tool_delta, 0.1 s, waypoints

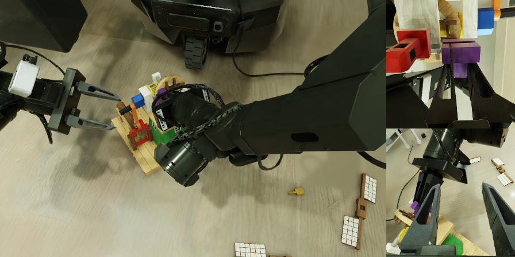R -139 361 288, 98 8 -21, -22 40 -89, 44. L -57 412 370, -52 42 74, -82 -1 -57, 13. Camera 642, 0 82 58, 100 0 0

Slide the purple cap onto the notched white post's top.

R500500500500500501501 L499497500500499500487
